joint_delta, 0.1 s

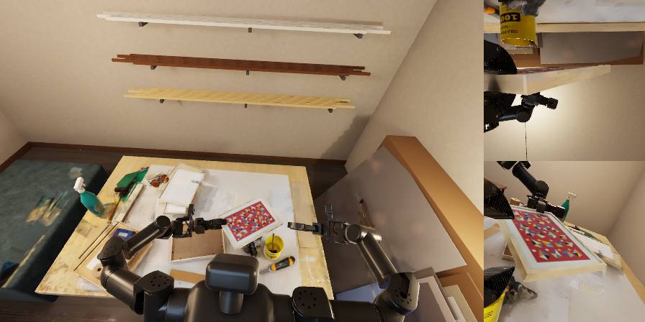R joints -76 -89 78 -97 -114 55 42, 399 -274 260, 25 91 -33, 33 -40 -85, 59. L joints -52 62 -71 -93 136 47 -32, 410 70 219, 14 -99 5, -4 4 100, 19. Camera -122 -14 1241, 70 1 -71, 5 -100 4

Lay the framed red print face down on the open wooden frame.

R503537505539539551591501 L422448504605375679370481
